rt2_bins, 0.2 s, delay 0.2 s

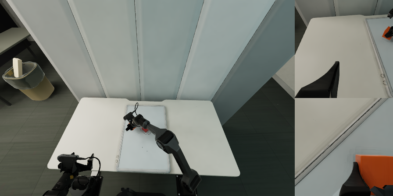R 408 72 71, 28 28 -92, 69 -72 -1, 50. L 113 304 289, 84 1 -55, -4 -100 -8, 100. Camera -74 -52 1000, 65 0 -76, -1 -100 0

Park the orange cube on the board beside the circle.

0 128 128 123 128 128 128 234 128 128 128 128 128 128 0
